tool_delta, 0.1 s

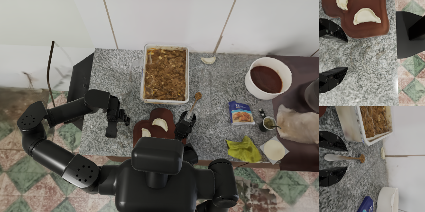R 190 1305 444, 41 38 83, 90 0 -44, 38. L -207 1230 370, -1 100 0, -100 -1 8, 61. Camera 1356, 1 93 36, 100 -1 0

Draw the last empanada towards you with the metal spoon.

R501497500501501499499 L488530491500500499501
